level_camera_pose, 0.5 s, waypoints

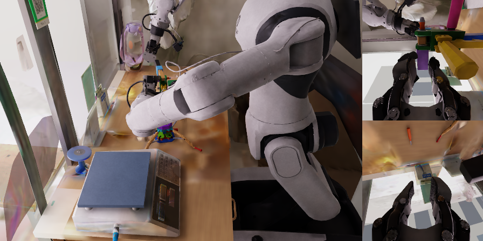R -138 568 1261, -29 93 -20, -7 -23 -97, 30. L -107 546 1026, 4 1 100, -2 100 -1, 19. Camera 825, 0 58 82, 100 0 0
R466642565471593480493477403030 L473637506504501600498600499019

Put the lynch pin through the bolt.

R462692565500600500493500400030 L473637506504501600498600499004
